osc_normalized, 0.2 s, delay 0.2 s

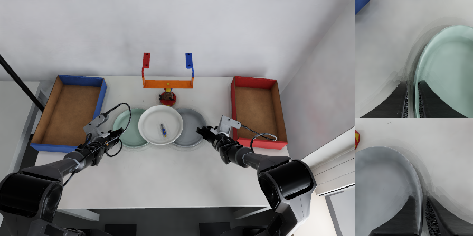R 402 -142 19, 68 28 -67, -9 -88 -46, 15. L 364 225 23, 63 -10 -77, 43 -78 45, 14. Camera -3 1 850, 48 -3 -87, 1 -100 3

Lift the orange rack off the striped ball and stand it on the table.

[-0.115, -0.044, 0.108, -0.014, 0.009, 0.010, 0.73, -0.090, 0.008, 0.134, 0.011, -0.004, -0.009, 0.60]
